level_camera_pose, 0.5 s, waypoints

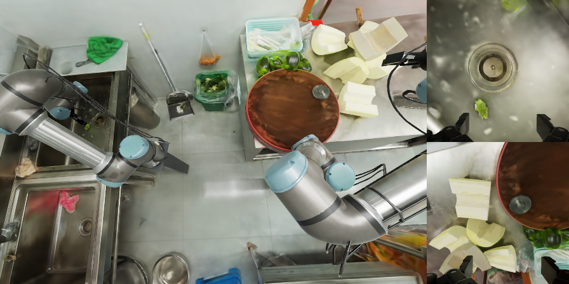R 586 550 406, 9 87 49, -99 1 15, 87. L -991 1081 455, -5 100 -8, 79 -1 -61, 87. Camera 980, -7 96 25, 100 7 0
R647638351509587549401501515087 L252770364495600492579499439087

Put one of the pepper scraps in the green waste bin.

L236786360500600500594500467087
